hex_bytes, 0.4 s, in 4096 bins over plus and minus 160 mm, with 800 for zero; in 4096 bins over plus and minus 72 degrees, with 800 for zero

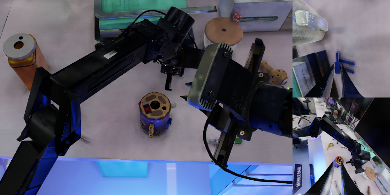R 64 367 206, -74 48 47, 37 -31 88, 17. L 87 655 467, 33 86 40, -17 47 -87, 13. Camera 682, -1 88 48, 100 1 0

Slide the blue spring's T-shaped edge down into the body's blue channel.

800800800800800800D0E7EE8207A87F67FB800EF1
